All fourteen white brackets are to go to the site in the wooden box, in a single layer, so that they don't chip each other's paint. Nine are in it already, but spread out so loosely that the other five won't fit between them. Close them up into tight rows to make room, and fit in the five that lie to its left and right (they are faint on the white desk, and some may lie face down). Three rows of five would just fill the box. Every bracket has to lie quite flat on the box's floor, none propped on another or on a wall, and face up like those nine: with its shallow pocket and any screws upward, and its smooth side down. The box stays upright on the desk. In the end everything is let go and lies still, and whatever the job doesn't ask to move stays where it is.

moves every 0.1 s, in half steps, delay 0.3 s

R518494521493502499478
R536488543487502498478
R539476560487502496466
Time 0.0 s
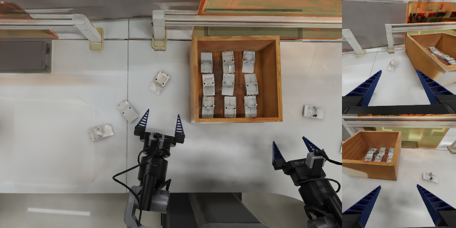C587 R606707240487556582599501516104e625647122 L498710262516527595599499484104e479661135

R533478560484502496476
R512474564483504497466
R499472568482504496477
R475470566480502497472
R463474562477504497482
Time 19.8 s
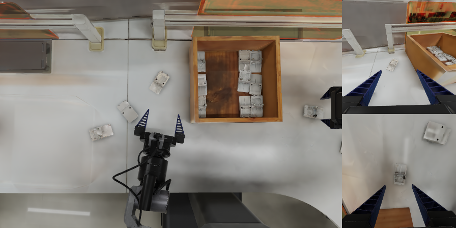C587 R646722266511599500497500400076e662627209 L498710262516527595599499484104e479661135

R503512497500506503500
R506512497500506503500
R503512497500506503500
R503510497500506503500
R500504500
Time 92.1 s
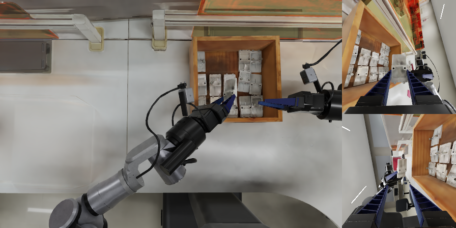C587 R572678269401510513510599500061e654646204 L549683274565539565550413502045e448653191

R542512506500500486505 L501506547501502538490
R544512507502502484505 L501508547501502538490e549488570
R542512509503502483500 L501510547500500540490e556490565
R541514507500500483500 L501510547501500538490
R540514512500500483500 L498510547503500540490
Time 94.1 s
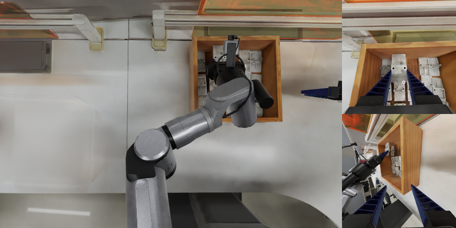C587 R610690277423561515562578501070e663628208 L548714309499577564600500502045e495645232

R514508503500500494500 L499522501
R514508503500500494500 L496524499
R513506502500498494500 L497518500
R511506500500498494500 L499514501
R510504501 L499512501
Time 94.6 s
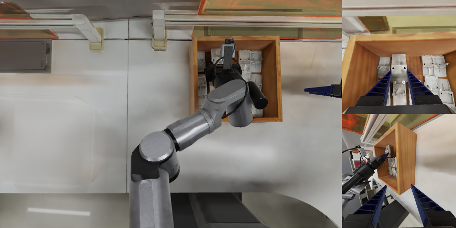C587 R613691279426565516566575501070e662628209 L548721309498577564600500502045e498648230

R510506501500500494500 L497512500
R510506501 L497514500
R507504501 L497514500e501492504
R506504500 L497508500e499492507
R501504499 L497496506
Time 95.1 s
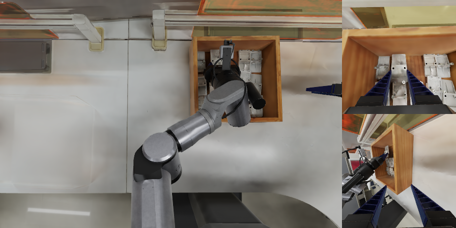C587 R615692279428568516569572501070e662627210 L548725309498577564600500502045e499648229

R501504499 L499496504
R501504499 L499498501
R503504497
hold
hold
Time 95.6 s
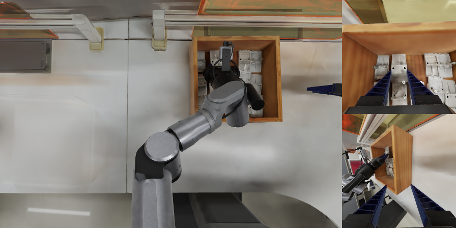C587 R616692280429568516570572502070e662627210 L548726309498577564600500502045e499648230

hold
L500510503
L499518504
L497520503
L499512501
L499514499
L499516499
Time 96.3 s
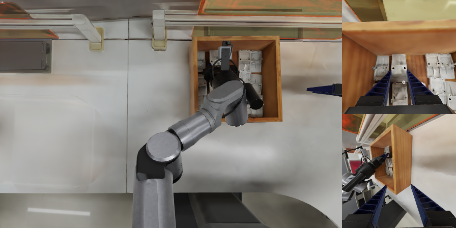C587 R616693280429569516570572502070e662627210 L548728310498577564600500502045e500648229

L497518497
L497518497
L499516499
L499510499500500500514
L499506499500500500507
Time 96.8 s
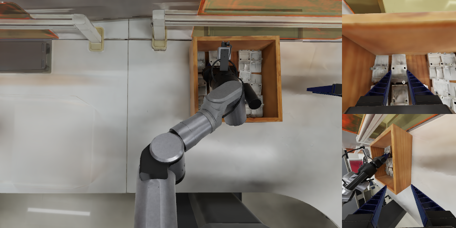C587 R616693280429569516570572502070e662627210 L548731310498577564600500502045e502649229

L499504496
L497504497
L497504497
L497504497
L499504499
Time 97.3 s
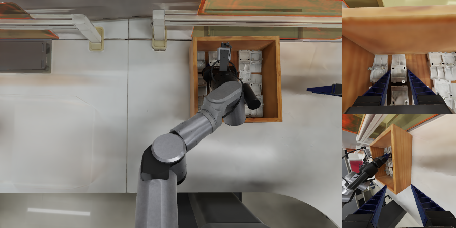C587 R616693280429569516570572502070e662627210 L548732310499577564600500502051e503649228

hold
hold
hold
hold
L501470499
